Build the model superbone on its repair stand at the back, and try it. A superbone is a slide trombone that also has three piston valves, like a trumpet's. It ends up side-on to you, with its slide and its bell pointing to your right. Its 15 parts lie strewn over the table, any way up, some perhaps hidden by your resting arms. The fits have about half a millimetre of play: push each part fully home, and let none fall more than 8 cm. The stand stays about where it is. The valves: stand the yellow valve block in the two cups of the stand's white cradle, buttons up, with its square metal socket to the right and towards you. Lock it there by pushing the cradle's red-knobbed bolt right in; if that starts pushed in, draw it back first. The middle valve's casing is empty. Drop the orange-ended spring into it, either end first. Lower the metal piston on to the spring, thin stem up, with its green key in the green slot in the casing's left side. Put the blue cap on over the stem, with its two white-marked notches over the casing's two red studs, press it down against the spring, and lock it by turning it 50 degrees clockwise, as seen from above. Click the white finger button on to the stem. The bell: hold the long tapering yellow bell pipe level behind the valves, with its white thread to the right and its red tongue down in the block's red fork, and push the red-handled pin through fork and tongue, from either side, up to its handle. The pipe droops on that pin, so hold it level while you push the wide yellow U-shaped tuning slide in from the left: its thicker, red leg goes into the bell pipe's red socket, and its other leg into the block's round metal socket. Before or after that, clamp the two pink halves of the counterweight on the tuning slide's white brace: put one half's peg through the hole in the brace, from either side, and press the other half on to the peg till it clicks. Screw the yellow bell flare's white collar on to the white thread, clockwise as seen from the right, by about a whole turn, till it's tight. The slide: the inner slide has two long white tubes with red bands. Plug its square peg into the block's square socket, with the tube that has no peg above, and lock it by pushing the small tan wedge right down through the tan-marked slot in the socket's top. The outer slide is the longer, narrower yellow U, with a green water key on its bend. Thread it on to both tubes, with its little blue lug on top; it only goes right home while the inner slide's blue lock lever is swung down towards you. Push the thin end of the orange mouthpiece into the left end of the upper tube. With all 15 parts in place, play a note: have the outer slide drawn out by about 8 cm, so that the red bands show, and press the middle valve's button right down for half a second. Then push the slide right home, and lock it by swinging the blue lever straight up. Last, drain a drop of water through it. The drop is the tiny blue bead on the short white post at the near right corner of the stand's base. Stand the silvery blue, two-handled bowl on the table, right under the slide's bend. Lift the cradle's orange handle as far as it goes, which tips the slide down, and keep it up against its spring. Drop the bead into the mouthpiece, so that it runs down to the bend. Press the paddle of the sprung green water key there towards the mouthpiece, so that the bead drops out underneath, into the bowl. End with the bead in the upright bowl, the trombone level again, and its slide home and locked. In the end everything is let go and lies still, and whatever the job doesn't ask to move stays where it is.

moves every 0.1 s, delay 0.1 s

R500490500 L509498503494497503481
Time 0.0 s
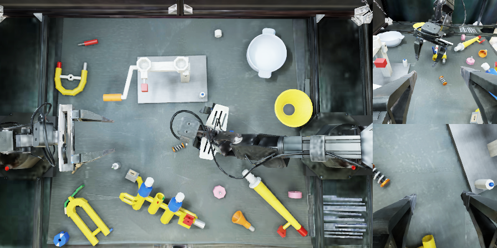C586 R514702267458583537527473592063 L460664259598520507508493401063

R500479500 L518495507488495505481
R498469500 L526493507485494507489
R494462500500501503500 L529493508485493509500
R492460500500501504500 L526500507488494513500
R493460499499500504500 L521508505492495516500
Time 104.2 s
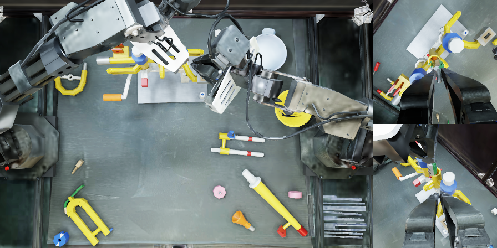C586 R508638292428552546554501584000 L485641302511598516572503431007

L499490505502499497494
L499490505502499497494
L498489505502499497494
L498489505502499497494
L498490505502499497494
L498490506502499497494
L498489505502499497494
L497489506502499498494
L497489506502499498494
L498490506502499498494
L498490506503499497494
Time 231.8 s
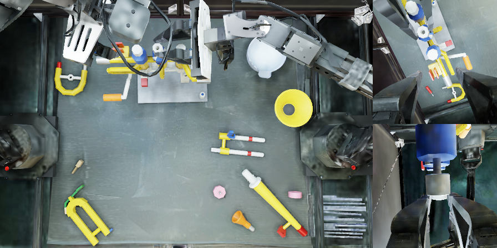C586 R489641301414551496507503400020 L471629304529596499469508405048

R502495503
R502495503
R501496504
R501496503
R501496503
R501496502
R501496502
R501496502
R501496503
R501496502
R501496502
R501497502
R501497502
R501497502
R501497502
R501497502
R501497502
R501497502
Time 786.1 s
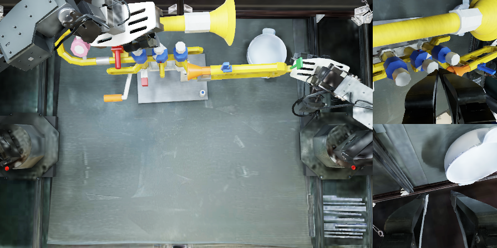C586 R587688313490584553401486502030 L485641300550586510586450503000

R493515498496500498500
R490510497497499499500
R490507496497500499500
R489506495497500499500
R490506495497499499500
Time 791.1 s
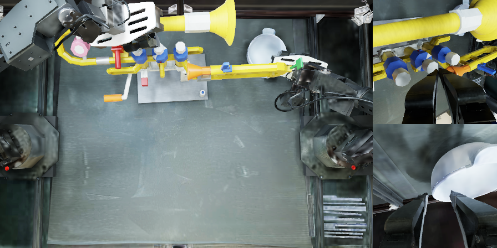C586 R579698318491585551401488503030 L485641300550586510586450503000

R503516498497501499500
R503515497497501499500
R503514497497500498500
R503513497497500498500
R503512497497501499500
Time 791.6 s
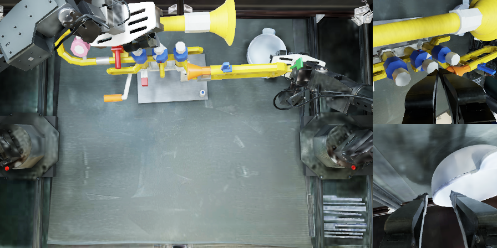C586 R579701319491585551401488503030 L485641300550586510586450503000

R502510496497501499500
R502509496497501499500
R501508496497501499500
R501507496
R502507496497501499471
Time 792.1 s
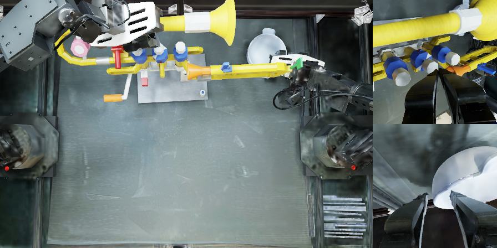C586 R579702319492586551401488503030 L485641300550586510586450503000

R502508496498500499471
R502508495498500499484
R502508495
R502509494497501499500
R502509494497501499500
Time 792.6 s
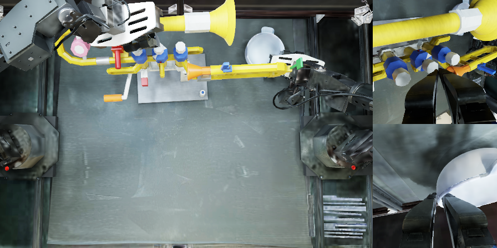C586 R579702320492586551401489503004 L485641300550586510586450503000

R502509494497501499497
R502508494497501499497
R502508495497501499497
R502506496
R502506496
R502506495
R501506496
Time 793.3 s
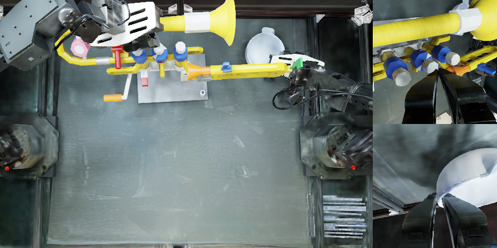C586 R579702319492586551401488504004 L485641300550586510586450503000

R502506496
R501506496
R501506496
R501506496
R502506496
R501506496
R502499496
R501493496
R501486497
R499480499
R500483497499502502497
R500487493497503503497
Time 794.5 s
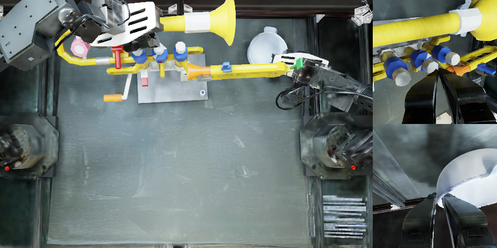C586 R580697318493587549401490504004 L485641300550586510586450503000

R502497483496507504497
R504505474495511506497
R507511465495514506497
R508514459495516506497
R506511461497517506497
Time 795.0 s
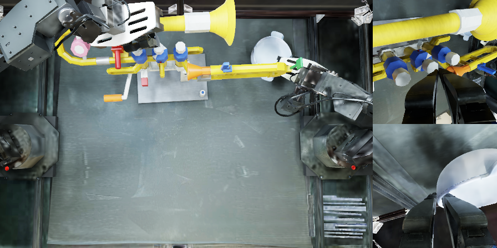C586 R582697310494589546404482521004 L485641300550586510586450503000

R504509465498517505497
R501506470498518505497
R498504473499518506497
R495503473499518507497
R493503472498517507497
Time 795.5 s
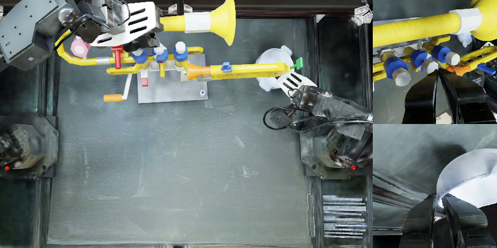C586 R582698298497589546418472549004 L485641300550586510586450503000

R486503468495510508497
R478502466493505509497
R481502475494502507497
R481499478494494505497
R478497479493488505497
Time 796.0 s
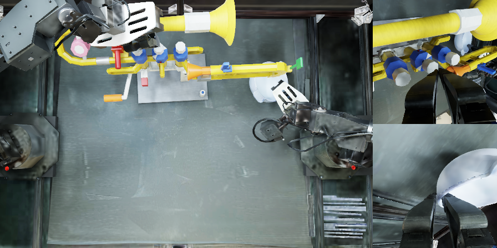C586 R576698286492592539427467561004 L485641300550586510586450503000

R477494484496482502497
R479493492500480500497
R483492499503480497497
R485492503505479497497
R486491506507479496497
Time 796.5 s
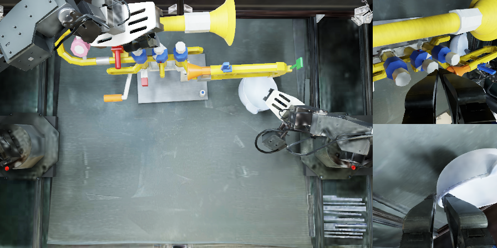C586 R569695283482592536413469537004 L485641300550586510586450503000

R486490507508479496497
R490492508509480494497
R492493509509480493497
R496495511509482491497
R498496512509483491497
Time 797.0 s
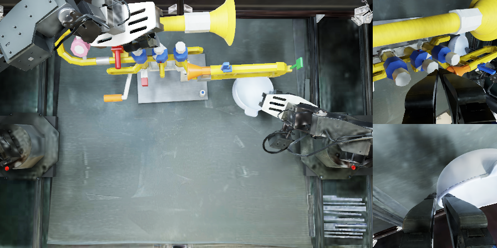C586 R566692287480589541404474508004 L485641300550586510586450503000

R505500514508488490497
R510503515507493489497
R509505511504497492497
R510508508502499493497
R511511506502500494497
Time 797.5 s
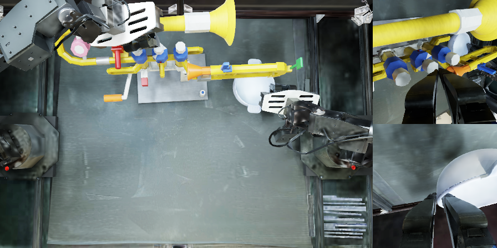C586 R567691293484586549401485493004 L485641300550586510586450503000

R510511504501500495497
R508513502500500496497
R506514500499501497497
R506514499
R505513498
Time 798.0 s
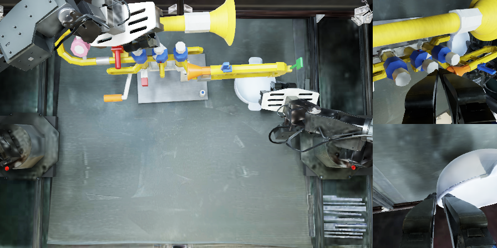C586 R568694294487585550401489492004 L485641300550586510586450503000

R505513499
R505512498
R505511498
R505509498
R505507498
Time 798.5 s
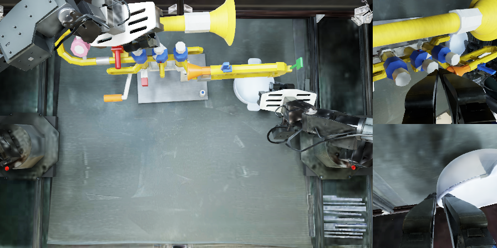C586 R568697294487586550401489493004 L485641300550586510586450503000

R505506498
R506506498
R505505498
R505506498
R505506498
R505505498
R505505498
R505505498
R505505498
R505505498
R505505498
R505505498
R505505498
R505505498
R505505498
R505504498
R504504499
R504504499
R504504499
R504504499
R504504499
R504504498
R504504498
R504504499
R504504499
R503504498
R504504498
R503503499
R503503499
R503503499
R503503499
R504507499 L508494493497496494540
R505511499500499498497 L516489486495493488540
R506513499500499497497 L522484479492492484530
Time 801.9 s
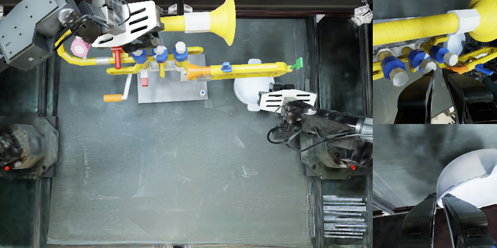C586 R569698294487586550401490493004 L487641300552585510584447507020

R505512500500499497497 L523480474491492482510
R505511499 L522479474490491482500
R505510499 L520478475489491482500
R505509499 L518477475488492483500
R505508499499500498497 L516476476487492483500
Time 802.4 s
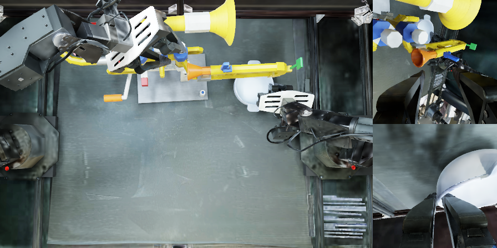C586 R570702295488586550401492492004 L499632289573568508563428529039

R504506499 L514477476487492484500
R505505499 L513476477486493484500
R504504499499500498514 L511477477486493484500
R504504499499500498514 L509477480485493484500
R505494493499501499511 L508477480485493484500
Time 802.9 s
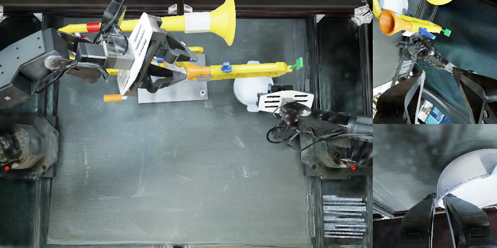C586 R570702295489586550401492492016 L506622279587549507539424551039

R504485488 L506477481484493485500
R500478483 L504478483484494486500
R494477480499498501500 L502478483483494486500
R483479477498497504500 L501479485483495486500
R474481474497496506500 L500480485483495487500
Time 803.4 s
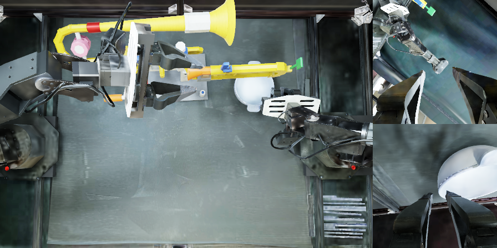C586 R571695289490586550401492493017 L508612273595532506519431570039

R478487480497496505500 L500486490489497491500
R475490482497496506500 L499488491490497492500
R469490481496496508500 L498488493488497491500
R467492480496495508500 L498488492488497491500
R464495481495495508500 L499488492488496489500
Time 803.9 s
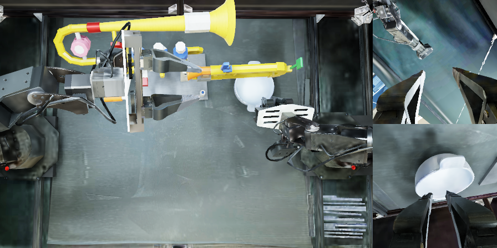C586 R560689280478587544403482487017 L508603268598517508503444583039

R462498483495495509500 L500489493488495488500
R464501486495495509500 L502492494492493485500
R468503489495496508500 L504497496496491484500
R476504493496497506500 L504504495495491486500
R480504496497497505500 L504509495492493488500
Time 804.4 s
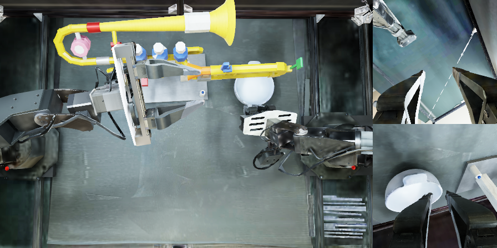C586 R547690275466587536406471483017 L510599266598496517482455588039

R485504499498498504500 L505519496486495492500
R488503500498499503500 L507526496482497495500
R490502502 L507530496479498497500
R492501502 L506531495478498497500
R494500501 L505531496479498498500
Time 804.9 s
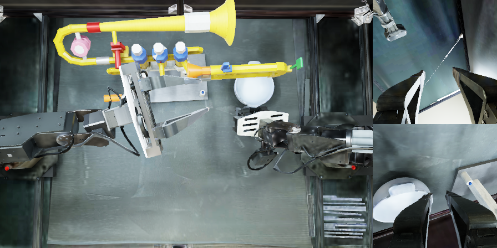C586 R543692275463587534407468482017 L512605265596491525474482595039

R495499501 L504528496481498498500
R496499500 L503525497485498499500
R497499500 L503521498488498499500
R497499500 L502518498490499499500
R497499500 L501516498491499500500
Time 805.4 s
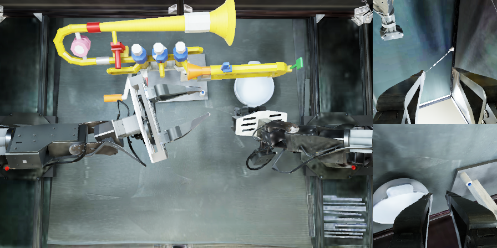C586 R543692275463587534407468482017 L512612264595493529471504596039

R497499500 L501514498493499500500
R497499500 L502515498493499500500
R497499500 L501514498492499500500
R498499500 L501513498494499500500
R497499500 L501510498496500500500
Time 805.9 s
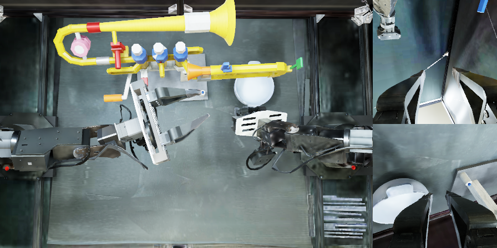C586 R543692275463587534407468482017 L512616264595495531470514594039

R498499500 L502507499
R497499500 L502506499
R498499500 L501506499
R498499500 L501506499
L501506499
L501506499
L501506499
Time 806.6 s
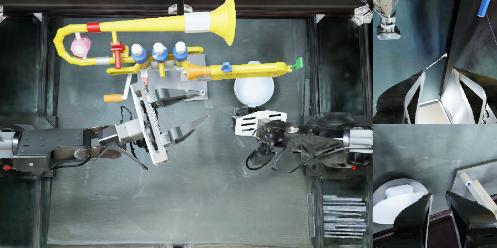C586 R543693275463587534407467482017 L512616264595495531470515594039

L501504499
L501503500
L501502499
hold
hold
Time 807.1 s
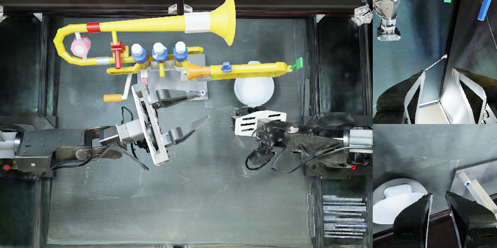C586 R542692275463586533407467482017 L513617264595495531470516594039

L499512500492498499500
L498522499485496498500
L496530497480495497500
L495532498479494496500
L493534499479493496500
L492535500480492496500
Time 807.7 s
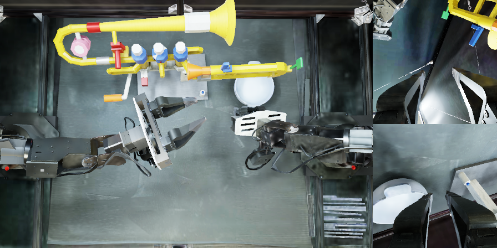C586 R542692275463586534407467482017 L511627264592499538465540585039

L489535500480492496500
L488535500480492496500
L485535501480491496500
L483536502481490495500
L481536503482488494500
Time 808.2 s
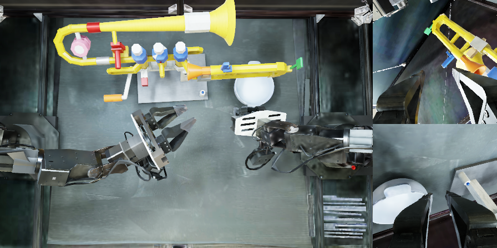C586 R542692275463586534407467482017 L506641265587506549460567563039

L479536502482488494500
L475535503483487494500
L473535503484487493500
L482523503490492496500
L480521504491491495500
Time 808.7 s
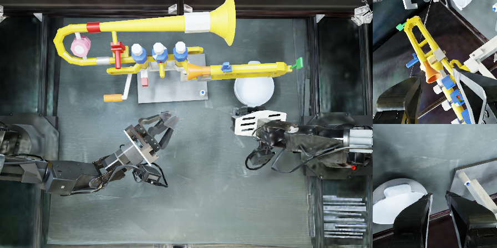C586 R542692275463586534407467482017 L496656267577512562459585534039

L474525505489489494500
L479520503492491495500
L476519503493491494500
L471521506492488492500
L475518504494490494500
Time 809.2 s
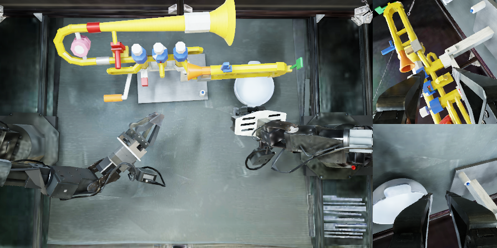C586 R542692275463586534407467482017 L485665270568514572465592515039

L473515505495490493500
L467516507494488491500
L471514506496490492500
L468512506497490491500
L465510507498489489500
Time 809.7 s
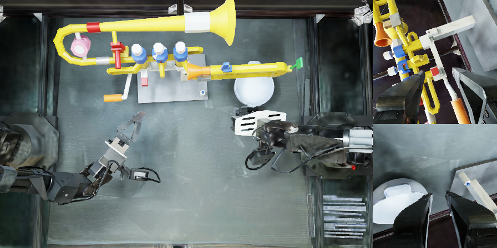C586 R542692275463586534407467482017 L474671272558512580475597504039

L471508506499491492500
L474504506500493493500
L475503506501493493500
L478502505501494493500
L480502504501496495500
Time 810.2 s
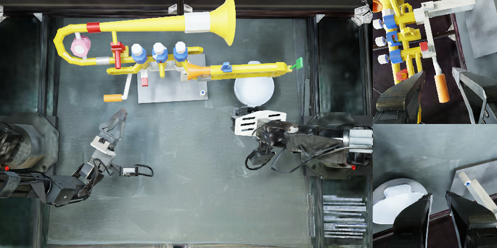C586 R542692275463586534407467482017 L462673274549506587489599499039

L483501504501497495500
L485501503501497496500
L487500503502497497500
L488500503502497497500
L490500503501498498500
